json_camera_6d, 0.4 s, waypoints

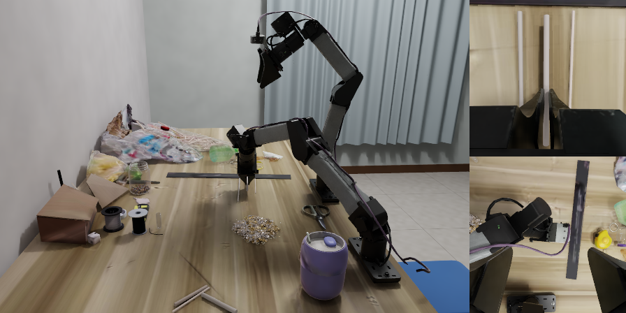R 94 -270 1378, -79 59 19, -6 -38 92, 87. L 49 96 1519, 4 49 87, 100 -1 -4, 6. Camera 597, 0 -95 -31
{"right": {"position": [0.094, -0.270, 1.378], "rotation": [-0.616, -0.714, -0.332, -0.058, -0.379, 0.924], "gripper": 0.087}, "left": {"position": [0.049, 0.096, 1.519], "rotation": [0.011, -0.870, 0.492, 0.999, -0.010, -0.040], "gripper": 0.006}}

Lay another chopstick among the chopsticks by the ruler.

{"right": {"position": [0.094, -0.270, 1.377], "rotation": [-0.616, -0.715, -0.331, -0.058, -0.378, 0.924], "gripper": 0.087}, "left": {"position": [0.049, 0.105, 1.530], "rotation": [0.024, -0.890, 0.456, 0.999, 0.007, -0.039], "gripper": 0.000}}
